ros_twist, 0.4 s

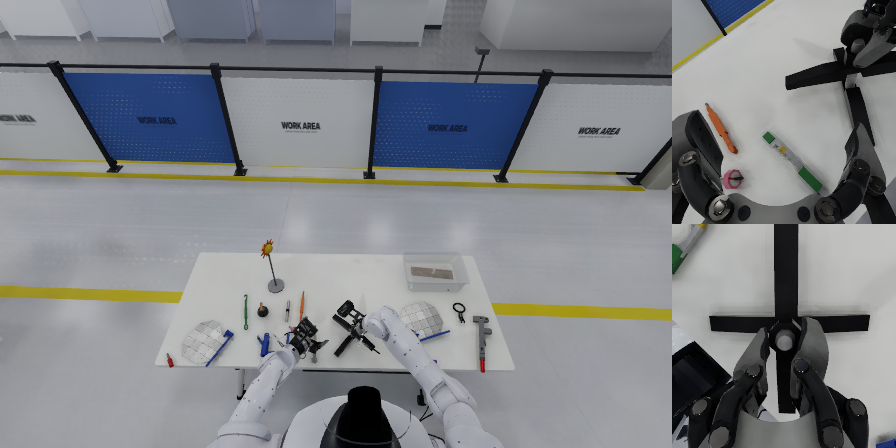R 507 -19 88, 29 40 -87, 77 -64 -4, 30. L 481 129 128, 78 -56 -28, -62 -74 -24, 119. Camera -101 44 1323, 70 2 -71, 3 -100 0

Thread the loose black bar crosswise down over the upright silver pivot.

right_twist: {linear: {x: 0.000, y: 0.000, z: -0.056}, angular: {x: 0.00, y: 0.00, z: 0.00}}
right_gripper: {position: 0.000}
left_twist: {linear: {x: 0.000, y: 0.000, z: 0.000}, angular: {x: 0.00, y: 0.00, z: 0.00}}
left_gripper: {position: 0.119}
